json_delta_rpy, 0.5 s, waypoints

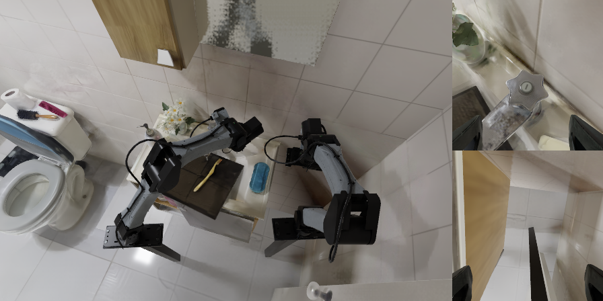R 225 -324 102, 21 -4 -98, -20 -98 0, 84. L 368 -14 138, 70 36 -62, 45 -89 -1, 67. Camera -170 -29 965, 47 -1 -88, -4 -100 -1

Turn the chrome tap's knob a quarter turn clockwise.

{"right": {"position": {"x": 0.2, "y": 0.0, "z": -0.1}, "grip": 0.86}, "left": {"position": {"x": 39.0, "y": 17.2, "z": -46.7}, "rotation": {"roll": -0.2, "pitch": 0.6, "yaw": 5.2}, "grip": 0.68}}
